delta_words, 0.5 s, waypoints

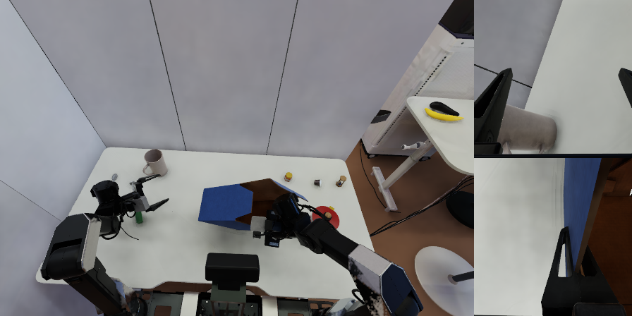R 88 732 276, -59 76 28, 11 -26 96, 2. L -264 727 423, 78 19 59, 28 75 -60, 96. Camera 853, 2 78 62, 100 -3 0

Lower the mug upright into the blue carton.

R right 26 up 28 near 1 tipnear 1 ccw 2 tipright 20 close 2 L left 33 up 5 away 37 tipnear 16 ccw 13 tipright 6 open 1
